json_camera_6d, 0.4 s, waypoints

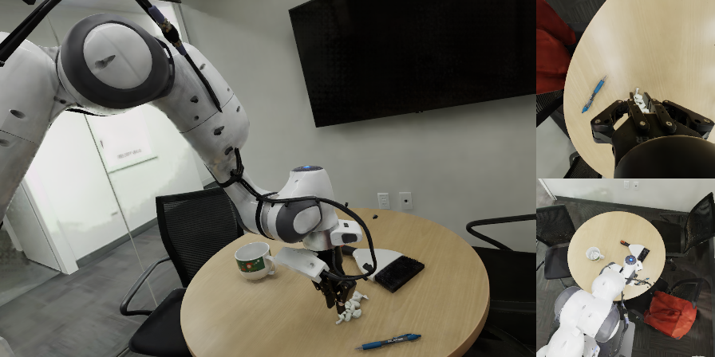R 162 303 737, 23 94 24, -58 -7 81, 27. Camera 560, -23 -94 -25
{"arm": {"position": [0.162, 0.303, 0.737], "rotation": [-0.781, 0.327, -0.532, -0.580, -0.066, 0.812], "gripper": 0.027}}

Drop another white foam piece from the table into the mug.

{"arm": {"position": [0.162, 0.330, 0.744], "rotation": [-0.787, 0.326, -0.524, -0.574, -0.073, 0.816], "gripper": 0.028}}
